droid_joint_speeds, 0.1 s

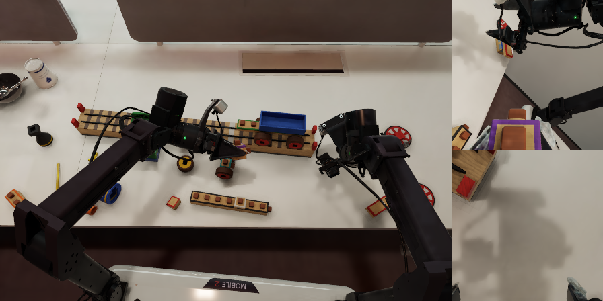R joints 9 92 77 -50 11 -25, 385 -282 138, 41 -13 -90, 44 -84 32, 72. L joints -23 95 80 -28 64 -12, 321 5 247, -7 -95 -29, -57 -20 80, 31. Camera 15 5 878, 43 4 -90, 8 -100 0

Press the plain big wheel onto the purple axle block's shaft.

[-0.33, 0.23, 0.21, -0.16, -0.08, 0.40, 0.18, 0.03, -0.16, -0.14, 0.28, 0.03, 0.40, 1.00]
